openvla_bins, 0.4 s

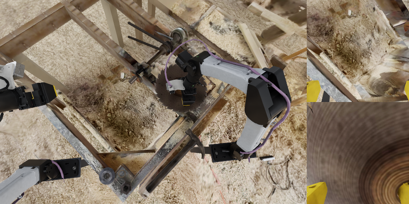R 149 -34 758, -14 50 85, -10 -87 49, 78. L -366 -24 488, 19 -20 96, 96 -17 -23, 94. Camera 722, 5 -29 -96

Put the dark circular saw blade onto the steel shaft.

122 136 125 127 133 142 210 162 136 143 131 155 120 255
